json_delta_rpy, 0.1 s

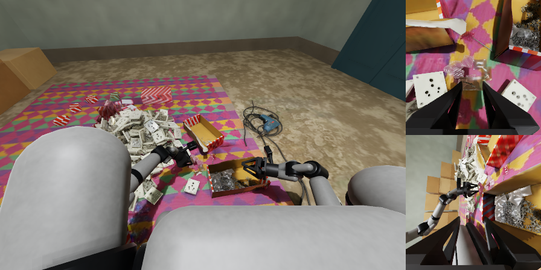R 416 -129 199, 36 89 -29, 10 -35 -93, 47. L 524 138 79, 21 -53 -82, -92 -40 2, 40. Base. Camera 65 59 765, 70 1 -72, 0 -100 -1

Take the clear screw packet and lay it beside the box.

{"right": {"position": {"x": 0.4, "y": -3.7, "z": -0.4}, "rotation": {"roll": -0.9, "pitch": 0.2, "yaw": -0.4}, "grip": 0.54}, "left": {"position": {"x": -0.2, "y": -2.9, "z": -16.0}, "rotation": {"roll": 3.4, "pitch": 1.2, "yaw": 1.4}, "grip": 0.33}}
